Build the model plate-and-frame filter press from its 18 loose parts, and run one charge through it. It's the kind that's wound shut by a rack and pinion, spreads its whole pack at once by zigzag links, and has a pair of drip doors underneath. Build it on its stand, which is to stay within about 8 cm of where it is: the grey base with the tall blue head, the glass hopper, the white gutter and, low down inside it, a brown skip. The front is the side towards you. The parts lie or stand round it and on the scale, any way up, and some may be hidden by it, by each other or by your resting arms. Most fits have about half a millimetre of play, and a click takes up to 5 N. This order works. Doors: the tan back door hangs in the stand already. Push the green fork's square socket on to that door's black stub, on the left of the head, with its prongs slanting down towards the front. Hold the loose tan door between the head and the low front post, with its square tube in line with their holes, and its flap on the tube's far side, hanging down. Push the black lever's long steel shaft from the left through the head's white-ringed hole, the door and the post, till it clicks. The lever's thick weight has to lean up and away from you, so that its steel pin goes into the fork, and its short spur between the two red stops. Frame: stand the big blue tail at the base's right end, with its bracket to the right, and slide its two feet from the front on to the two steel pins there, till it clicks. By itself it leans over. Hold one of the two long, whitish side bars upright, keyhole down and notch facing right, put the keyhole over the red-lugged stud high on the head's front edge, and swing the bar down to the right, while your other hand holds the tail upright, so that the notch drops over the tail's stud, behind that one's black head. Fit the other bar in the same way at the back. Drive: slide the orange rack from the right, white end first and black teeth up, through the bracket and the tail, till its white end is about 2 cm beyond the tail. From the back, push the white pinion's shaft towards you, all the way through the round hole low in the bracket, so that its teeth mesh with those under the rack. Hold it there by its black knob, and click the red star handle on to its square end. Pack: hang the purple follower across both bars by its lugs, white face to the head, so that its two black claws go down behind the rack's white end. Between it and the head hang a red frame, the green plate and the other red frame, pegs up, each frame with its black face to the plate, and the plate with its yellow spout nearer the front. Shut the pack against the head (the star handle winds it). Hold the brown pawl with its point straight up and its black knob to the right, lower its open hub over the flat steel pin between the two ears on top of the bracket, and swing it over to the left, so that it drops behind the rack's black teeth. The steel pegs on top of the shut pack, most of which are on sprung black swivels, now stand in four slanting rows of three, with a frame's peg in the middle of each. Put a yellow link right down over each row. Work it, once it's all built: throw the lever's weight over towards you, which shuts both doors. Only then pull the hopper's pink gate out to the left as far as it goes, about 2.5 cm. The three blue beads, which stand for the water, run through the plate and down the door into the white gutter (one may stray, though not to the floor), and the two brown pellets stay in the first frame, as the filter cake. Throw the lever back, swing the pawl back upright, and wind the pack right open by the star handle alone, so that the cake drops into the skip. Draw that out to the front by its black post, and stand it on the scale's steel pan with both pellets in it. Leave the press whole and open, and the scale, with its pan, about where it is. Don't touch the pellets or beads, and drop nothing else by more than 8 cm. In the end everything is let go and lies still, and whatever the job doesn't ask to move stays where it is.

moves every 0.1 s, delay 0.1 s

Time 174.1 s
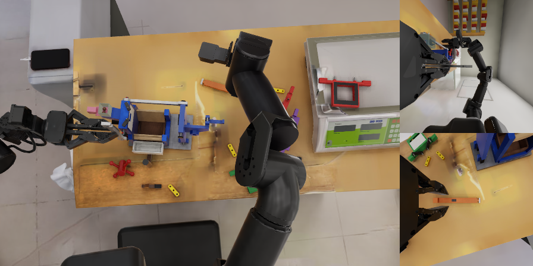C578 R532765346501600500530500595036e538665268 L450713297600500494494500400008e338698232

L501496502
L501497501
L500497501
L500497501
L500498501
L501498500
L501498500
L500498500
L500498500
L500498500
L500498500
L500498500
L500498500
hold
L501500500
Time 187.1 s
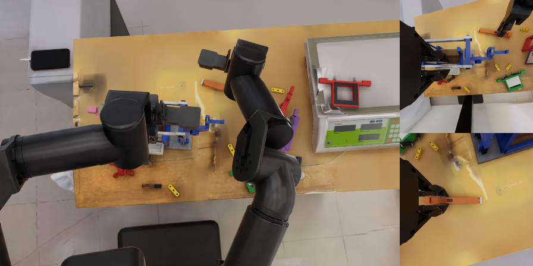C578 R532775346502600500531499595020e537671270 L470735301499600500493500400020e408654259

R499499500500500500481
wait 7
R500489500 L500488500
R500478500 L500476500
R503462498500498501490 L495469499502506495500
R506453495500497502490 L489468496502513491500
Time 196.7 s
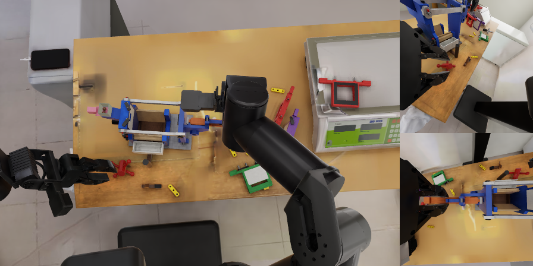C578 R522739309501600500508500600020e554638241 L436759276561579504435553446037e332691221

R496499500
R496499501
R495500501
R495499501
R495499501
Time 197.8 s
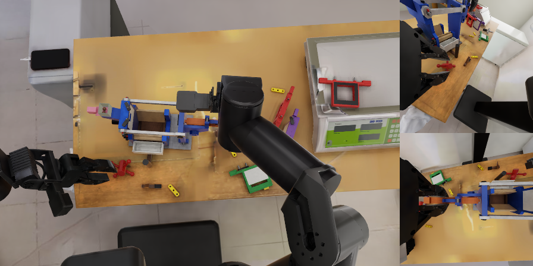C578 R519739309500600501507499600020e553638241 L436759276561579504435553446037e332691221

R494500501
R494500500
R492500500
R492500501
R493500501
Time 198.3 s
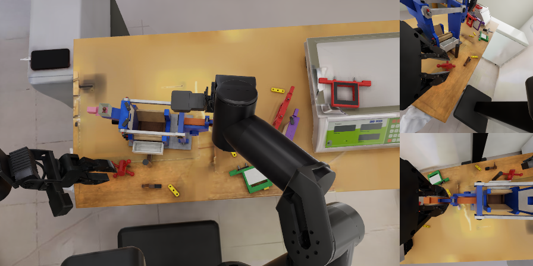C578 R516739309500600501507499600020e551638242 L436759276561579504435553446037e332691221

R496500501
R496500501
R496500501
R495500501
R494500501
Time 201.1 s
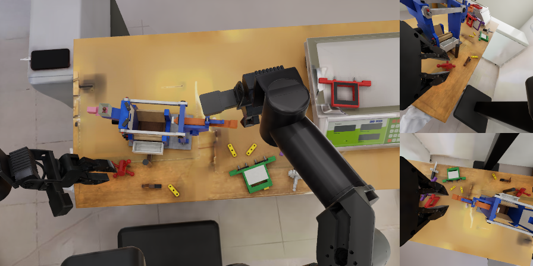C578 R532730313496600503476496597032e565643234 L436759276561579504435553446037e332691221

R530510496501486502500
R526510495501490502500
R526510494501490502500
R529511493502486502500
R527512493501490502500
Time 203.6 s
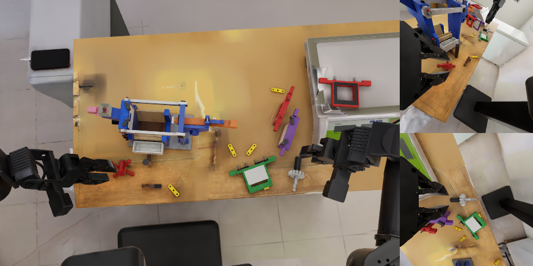C578 R582760289481598509408479532032e587681221 L436759276561579504435553446037e332691221

R498507498
R499506498500498500500
R498506498
R498506498
R499505498
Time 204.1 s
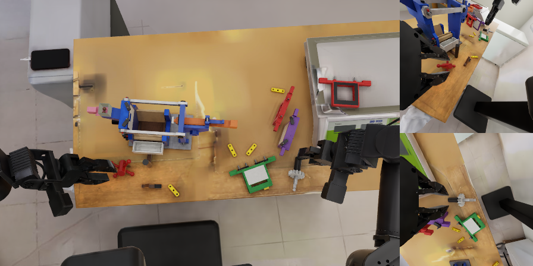C578 R582763288480598508407478529032e587682221 L436759276561579504435553446037e332691221

R499502499
hold
hold
hold
R498508502
R497514502501500500500
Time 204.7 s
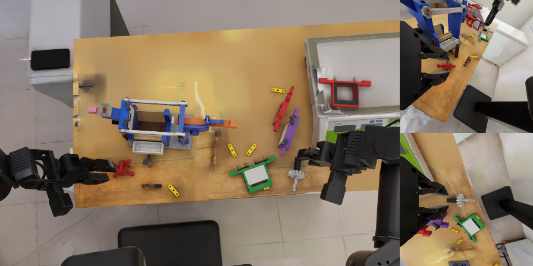C578 R581765288480598509407478530032e588683220 L436759276561579504435553446037e332691221

R498514500
R497511500
R498510500
R498509500
R498508500
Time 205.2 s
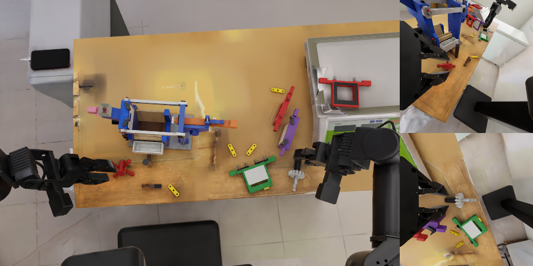C578 R580770289480597510407478529032e588684220 L436759276561579504435553446037e332691221

R498507500
R499505499
R500505499
R499506500
R499506499
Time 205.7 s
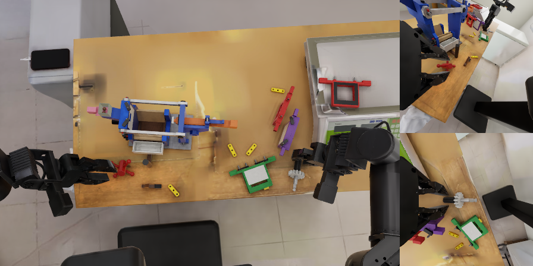C578 R580773289479597510407478529032e588684220 L436759276561579504435553446037e332691221

R499503499500499499468
R500501499500500500468
R500501500500500500476
R500501500500500500481
R500500500500500500481
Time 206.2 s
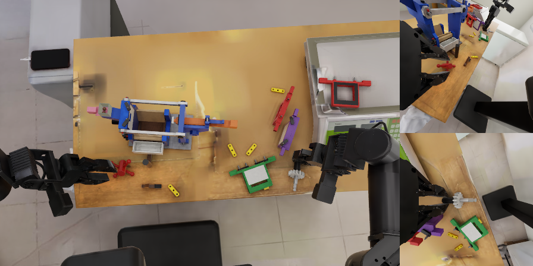C578 R579774289480597509407478529020e588685220 L436759276561579504435553446037e332691221

R500500500500500500481
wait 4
L505506500
L509512500
L510514499
L509512499
L507509499
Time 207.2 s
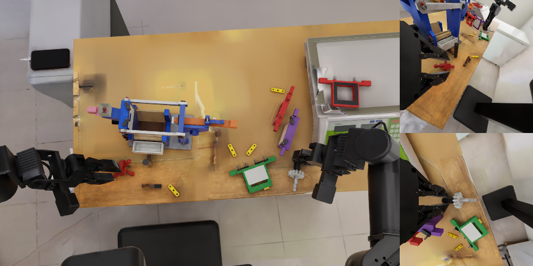C578 R579774289480597509407478529020e588685220 L439763276561579504435553446037e333692224

L505508499
L504507500
L504506500
L504506500
L504507499
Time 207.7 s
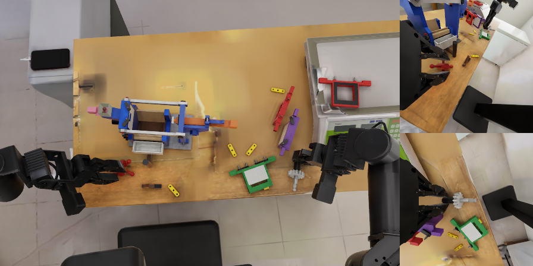C578 R579774289480597509407478529020e588685220 L442766277561579504435553446037e335693227

L503505499500501500463
L501502499500501500463
L500501500500500500473
L500501500500500500480
L500501500500500500480
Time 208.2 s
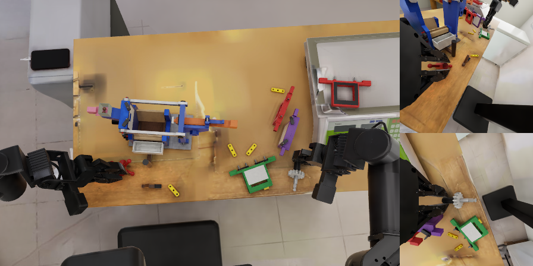C578 R579774289480597509407478529020e587684220 L443768276561579504434553446022e335693228

L500501500500500500480
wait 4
R500489500 L499489500
R500477500 L499477500
R505464513503499502490 L508459499507501502490
R509457526506497504490 L516450497514503505490
R501454536507497504490 L533453493518505504490
R489456538506498504490 L544462494518504503490
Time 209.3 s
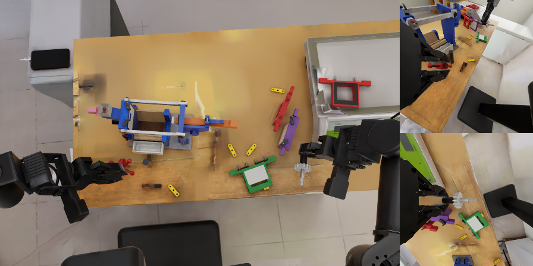C578 R581759295475596513407473525020e585679225 L447754275557581511431555453022e336689228

R484467532504498502490 L546474491514505501490e520496532
R484475527503498501490 L542482492512505500490e522501532
R483479524502498502490e483479521 L538489493510503499490
R489487515e487482514 L525492492506503499490
R490488514501499500490 L526494494506504499490
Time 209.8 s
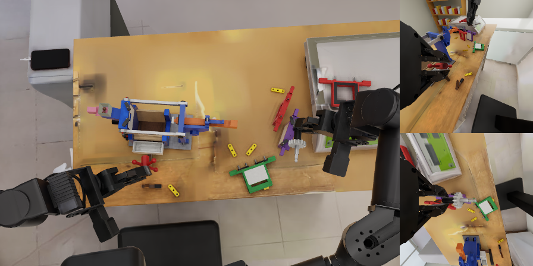C578 R572745309470593518408466520020e578668236 L466744274556578527428563469022e345686242

R483485518502499502490 L532494499509502498490
R477481524502499502490 L539495494510504498490
R486489515 L525499492505504499490
R485491514501499501490e485487512 L524501495506503498490e522508516
R479488518e481485514 L530501501509502496490e528511519
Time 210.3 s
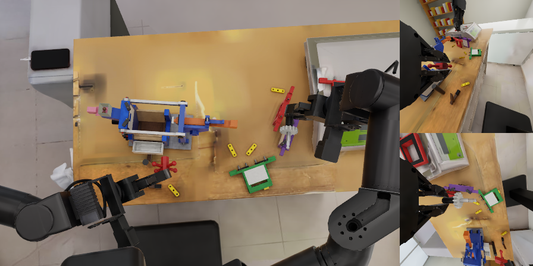C578 R564738318467592520409463518020e572663243 L480741274560572536429568481022e357686253

R476484522502498500490 L536506494509504496490
R486492513 L523505496506503498490
R483494513501499501490 L516508498505503498490
R477491518501500502490e479491515 L517507504508503495490
R471488521501499502490e474490519 L519512504509504494490
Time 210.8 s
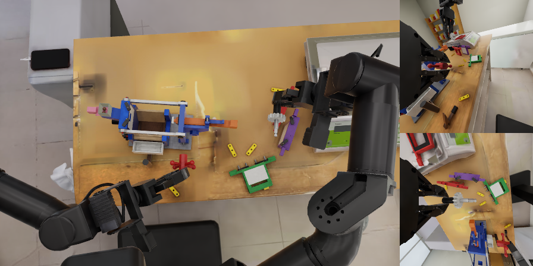C578 R554733326463590522410460516020e564659249 L492743275566561543434575495022e368689260

R487494512 L512510501505502497490
R483496512501499500490 L504508503502501499490
R475496515501499502490 L503502506e497508498
R469493519502499502490 L501503510502500499490e495508498
R481497512 L500501507
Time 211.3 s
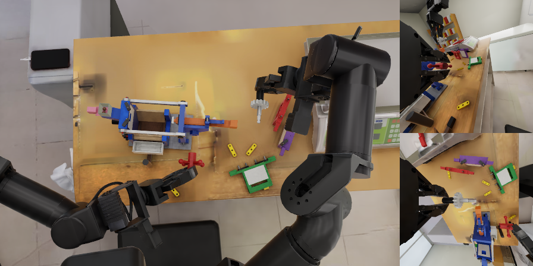C578 R541729334460589524411457513020e555657256 L497746277571554545438578504022e371693261

R483499511e484496509 L499501506
R475499514501499501490e480497511 L500500508
R468499516501498501490 L500499511
R482501509 L500498508
R481505508501500500490 L499498504
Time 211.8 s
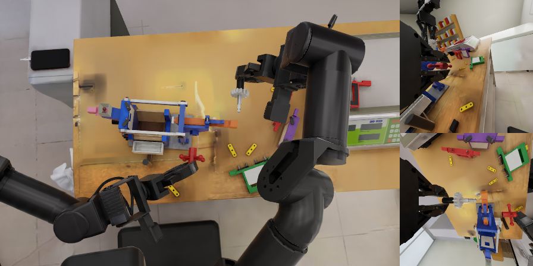C578 R529727341458587525412454511020e547657261 L497747281571554545438578504022e370694261

R473507510502500501490 L499498502
R466507509501499502490 L499498501
R479504505 L500498501
R481510503500499501490 L500498501
R474516503501499502490 L500498501
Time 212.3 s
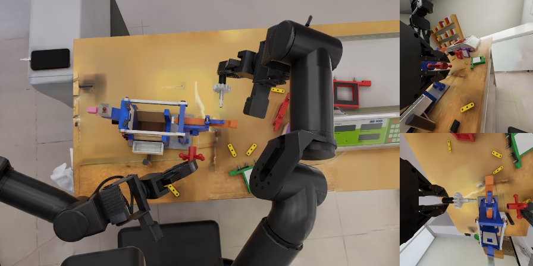C578 R517729345456586527413452510020e544656262 L497747281571554545438578504022e370694261

R467519501501498502490 L500498501
R479510500 L500498501
R482513496501499501490
R481519496502500502490
R480520491
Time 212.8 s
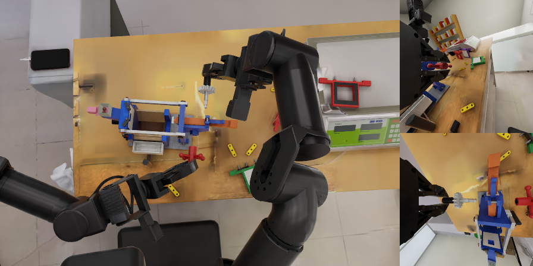C578 R506738347453583529414449508020e544655261 L497747281571554546438578504022e370694261

R485515494
R490509496
R493507494500499501490
R494506492
R495504492
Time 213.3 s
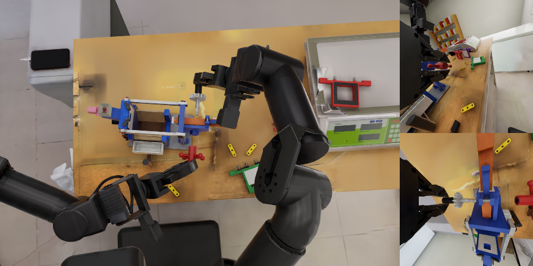C578 R500745343452583528415448507020e545654260 L497746281571554546438578504022e370694261

R497503494
R499501494
R500500494
R500499494
R501499494
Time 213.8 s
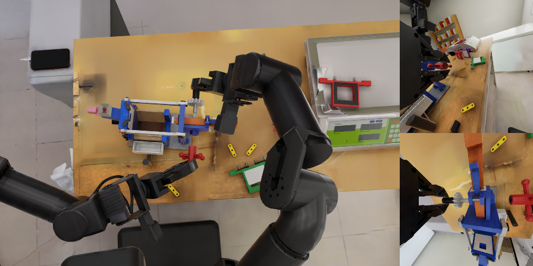C578 R499746340451582528415447507020e547652258 L497746281571554546438578504022e370694261

R501499495
R501499498
hold
hold
hold
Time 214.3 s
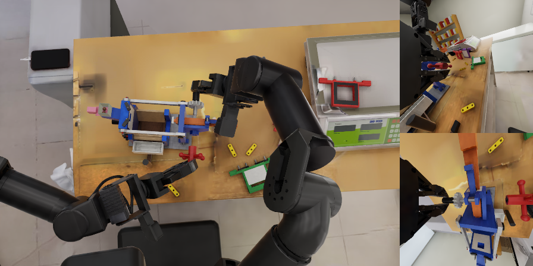C578 R499746339451582528415447507020e548651256 L497746281571554546438578504022e370694261

R500500498
R500500496501500501490
R500500495
R500500495
R499499498
hold
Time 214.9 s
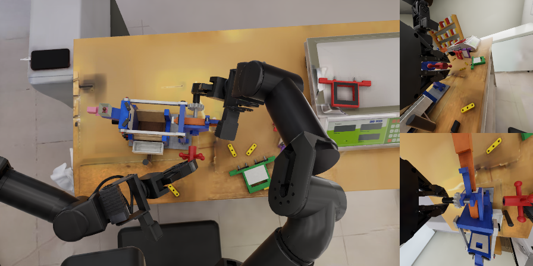C578 R499746337450582529416447506020e550650255 L497746281571554546438578504022e370694261

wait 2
R500499499
hold
R500500497
R500500496
R500500496
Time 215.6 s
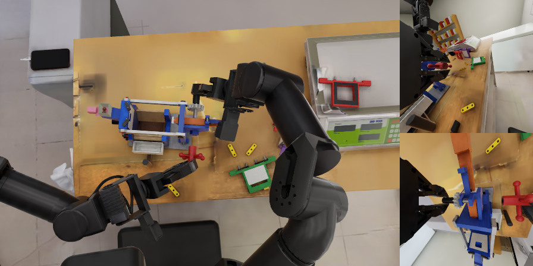C578 R499746336450582529416447506020e550650254 L497746281571554546438578504022e370694261

R500500497
R500500496
R499500496
R499500496
R499500495
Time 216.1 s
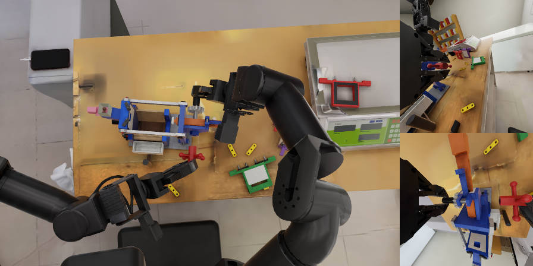C578 R499745335451582530416447506020e551649253 L497746281571554546438578504022e370694261

R499501495
R499501496
R499500498
hold
hold
